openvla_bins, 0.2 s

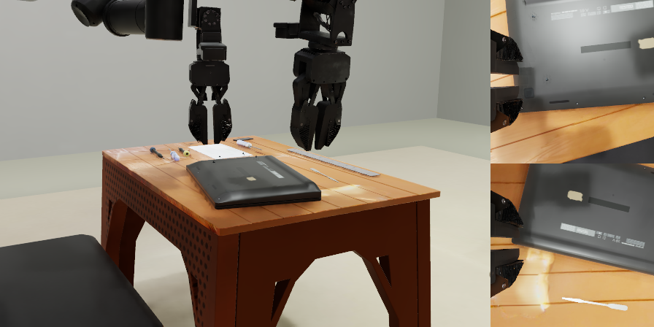R 121 -38 1001, -6 94 34, 88 -11 46, 13. L -74 -55 1204, 1 98 20, -98 5 -17, 14. Camera 284, -1 -98 -22

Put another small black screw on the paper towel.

131 128 122 126 129 127 43 130 131 122 128 128 128 45
